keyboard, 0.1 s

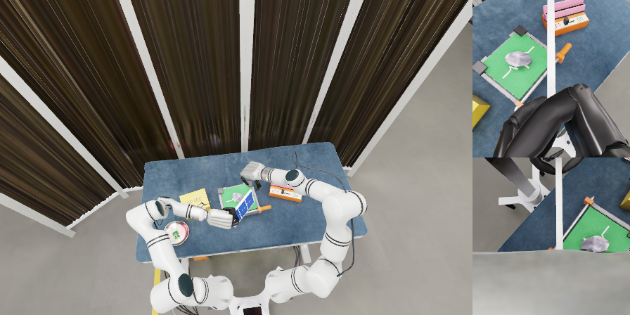R 46 994 500, -9 91 -41, -76 20 62, 43, tips -20 92 116, -35 127 136, -30 86 77, -42 85 60, -61 80 54. L -37 1057 399, 47 76 44, 77 -11 -62, 8, tips 7 96 104, 32 108 137, 31 83 84, 45 84 68, 61 80 58. Camera 1296, -2 83 55, 100 3 0

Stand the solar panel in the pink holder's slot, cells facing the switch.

R> a3 f2 s1 x1 L> d1 r1 w2 k1 x8
